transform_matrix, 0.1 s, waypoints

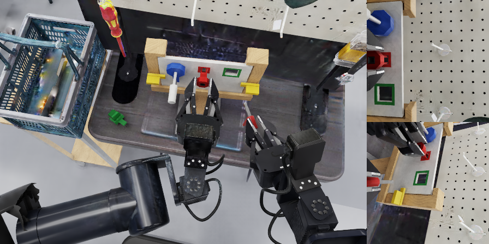R 446 -55 289, 81 43 -41, 46 -89 -1, 14. L 506 64 299, 99 10 -2, 10 -99 0, 26. Camera 231 46 857, 32 7 -94, 21 -98 0
right matrix: 0.366 0.465 0.806 0.446 0.186 -0.885 0.426 -0.055 0.912 -0.006 -0.410 0.289; gripper: 0.014
left matrix: 0.023 0.103 0.994 0.506 0.006 -0.995 0.103 0.064 1.000 0.004 -0.023 0.299; gripper: 0.026

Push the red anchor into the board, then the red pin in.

right matrix: 0.367 0.468 0.804 0.446 0.188 -0.884 0.428 -0.056 0.911 -0.006 -0.413 0.289; gripper: 0.001
left matrix: 0.020 0.105 0.994 0.521 0.007 -0.994 0.105 0.066 1.000 0.005 -0.020 0.300; gripper: 0.014
